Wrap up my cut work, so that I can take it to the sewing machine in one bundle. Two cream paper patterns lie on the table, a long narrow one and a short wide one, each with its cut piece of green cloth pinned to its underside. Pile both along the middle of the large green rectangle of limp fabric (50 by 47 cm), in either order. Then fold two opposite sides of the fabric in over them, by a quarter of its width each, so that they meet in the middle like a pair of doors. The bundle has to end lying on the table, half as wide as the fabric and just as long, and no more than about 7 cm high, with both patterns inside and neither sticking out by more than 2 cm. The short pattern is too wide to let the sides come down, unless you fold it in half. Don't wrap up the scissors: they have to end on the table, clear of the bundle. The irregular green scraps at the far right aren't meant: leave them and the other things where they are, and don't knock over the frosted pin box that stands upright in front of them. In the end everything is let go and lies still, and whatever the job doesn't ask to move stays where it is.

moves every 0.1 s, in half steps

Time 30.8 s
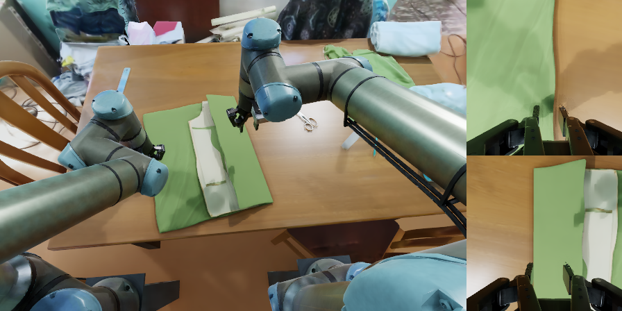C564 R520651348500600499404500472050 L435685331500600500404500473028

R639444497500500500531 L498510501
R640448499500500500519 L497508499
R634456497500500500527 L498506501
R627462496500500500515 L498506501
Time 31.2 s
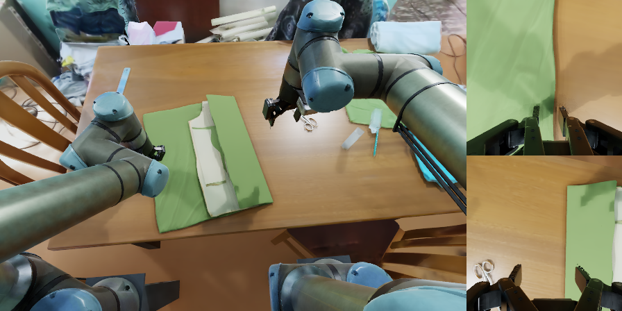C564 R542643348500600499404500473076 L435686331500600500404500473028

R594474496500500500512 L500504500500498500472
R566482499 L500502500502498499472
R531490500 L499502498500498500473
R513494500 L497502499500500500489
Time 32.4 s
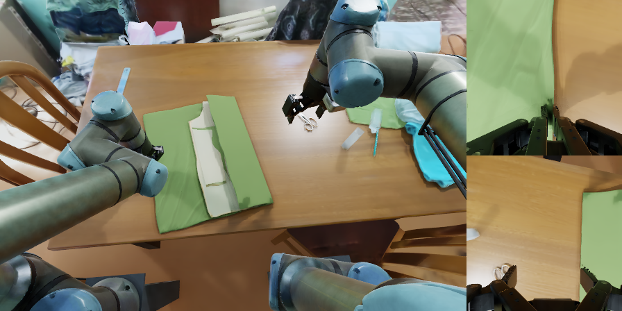C564 R556639347500600499404500473087 L435685331500600500404500473009

L508420503
L525400510
L540396514
L563402520
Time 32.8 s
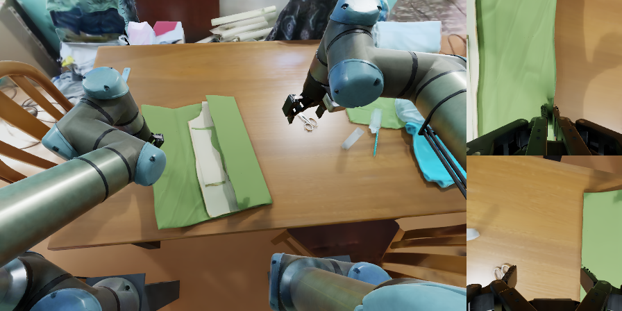C564 R556639347500600499404500472087 L440666332500600500404500473009

L575412521
L591432527
L599444529
L609472531
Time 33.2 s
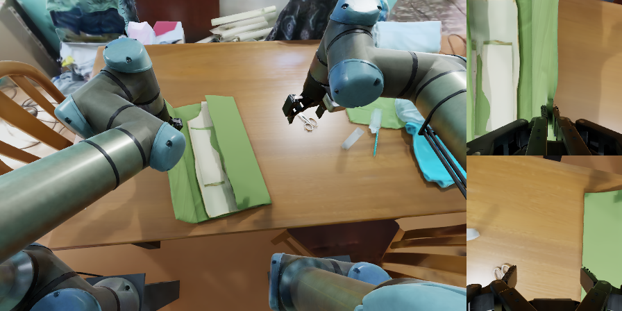C564 R556639347500600499404500472087 L454655336500600500404500473009

L612488532
L609516531
L607530532
L596556529
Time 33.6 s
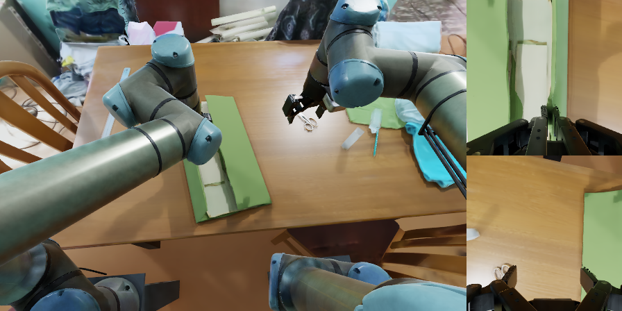C564 R556639347500600499404500473087 L476657342500600500404500473009

L591568527
L568580520
L554578516
L529562510
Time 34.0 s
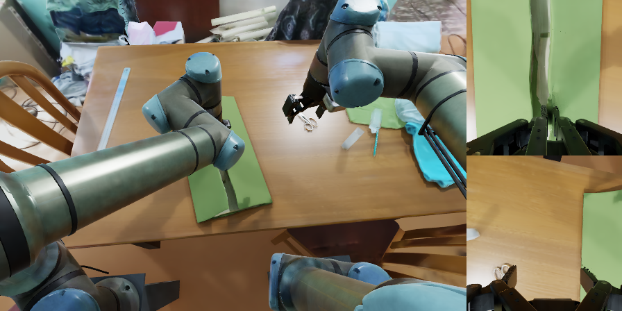C564 R556639347500600499404500472087 L488669346500600500404500473009

L518548505
L505522502500500500520
L502510499500500500520
L500500500500500500520
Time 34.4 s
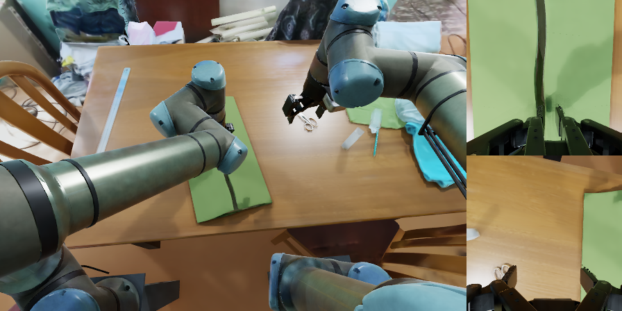C564 R556639347500600499404500472087 L490675347500600500404500473024

L500500500500500500509
hold
hold
hold
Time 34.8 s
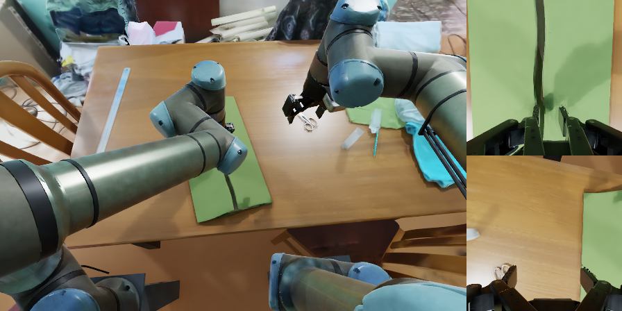C564 R556639347500600499404500472087 L490675346500600500404500473028

hold
hold
hold
L499482498
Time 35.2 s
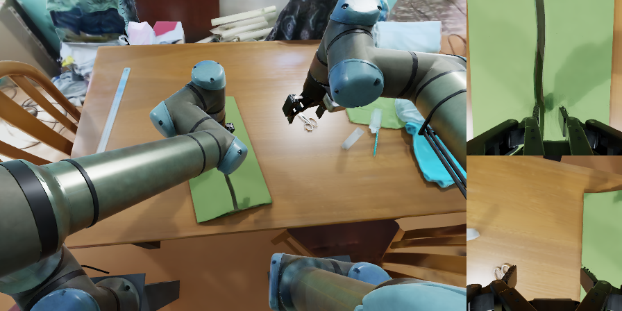C564 R556639347500600499404500472087 L490675347500600500404500473028

L496464497
L474430484
L455410471
L423402451500500500515
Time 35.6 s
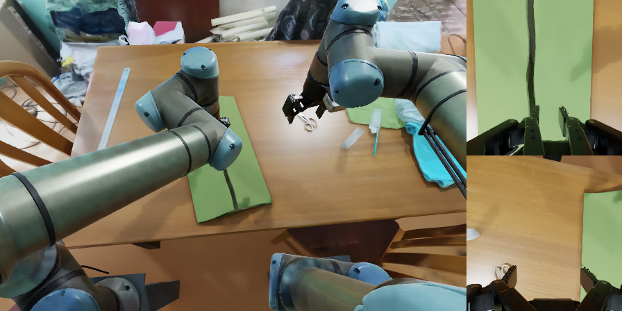C564 R556639347500600499404500472087 L486665344500600500404500473028

L408412440500500500515
L392424430500500500530
L391430427500500500518
L385440425500500500531
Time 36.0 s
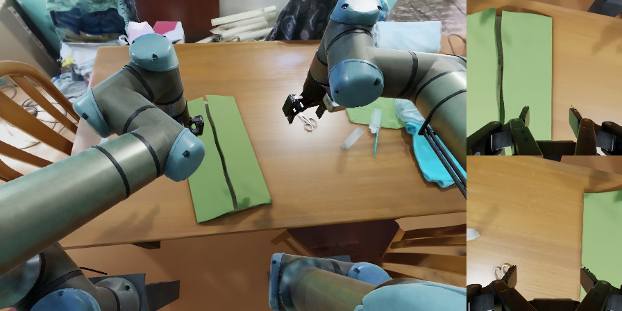C564 R556639347500600499404500472087 L465648330500600500404500473059

L385444425500500500518
L389454427500500500527
L395458431500500500514
L421472447500500500512
